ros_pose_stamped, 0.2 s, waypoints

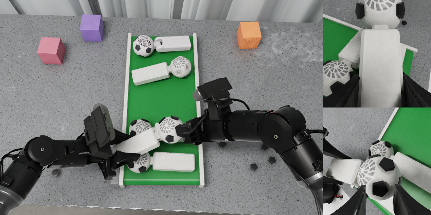R 253 -42 204, 23 66 -72, 53 -70 -48, 30. L 221 84 147, 21 -80 -56, -92 -36 17, 44. Camera -1 0 850, 42 2 -91, 3 -100 -1
right_pose: {position: {x: 0.2527, y: -0.0418, z: 0.2036}, orientation: {x: -0.900, y: -0.221, z: -0.206, w: 0.315}}
right_gripper: {position: 0.0297}
left_pose: {position: {x: 0.2206, y: 0.0840, z: 0.1475}, orientation: {x: 0.749, y: -0.466, z: 0.342, w: 0.324}}
left_gripper: {position: 0.0438}

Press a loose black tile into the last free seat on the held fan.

right_pose: {position: {x: 0.2487, y: -0.0416, z: 0.2017}, orientation: {x: -0.901, y: -0.219, z: -0.202, w: 0.315}}
right_gripper: {position: 0.0020}
left_pose: {position: {x: 0.2213, y: 0.0848, z: 0.1458}, orientation: {x: 0.749, y: -0.467, z: 0.341, w: 0.323}}
left_gripper: {position: 0.0000}
